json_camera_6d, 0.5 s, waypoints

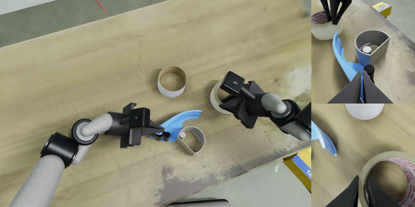R 185 3 721, -55 0 84, 46 -84 30, 12. L 10 67 677, 90 15 40, -3 96 -28, 3. Camera 726, 4 -32 -95
{"right": {"position": [0.185, 0.003, 0.721], "rotation": [-0.698, -0.550, -0.458, 0.462, -0.835, 0.298], "gripper": 0.012}, "left": {"position": [0.010, 0.067, 0.677], "rotation": [0.429, -0.241, -0.870, -0.034, 0.959, -0.282], "gripper": 0.003}}

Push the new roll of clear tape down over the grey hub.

{"right": {"position": [0.183, -0.002, 0.708], "rotation": [-0.699, -0.549, -0.459, 0.463, -0.836, 0.295], "gripper": 0.000}, "left": {"position": [0.006, 0.077, 0.685], "rotation": [0.449, -0.262, -0.854, -0.034, 0.950, -0.310], "gripper": 0.003}}
